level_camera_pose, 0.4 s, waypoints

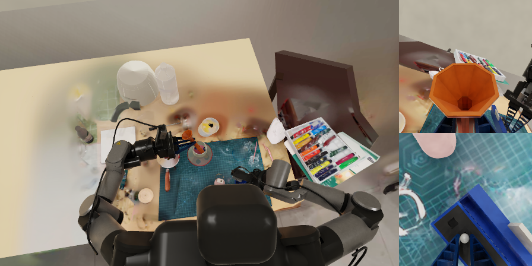R 193 1190 250, -25 96 11, 39 0 92, 10. L -37 1030 404, 98 -6 21, 18 -35 -92, 16. Camera 1217, -1 92 39, 100 1 0
R548797313475596511539500592010 L491758351598494521518465408016

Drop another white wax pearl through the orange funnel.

R548796313475596511539500592001 L491758351598494521518465408000
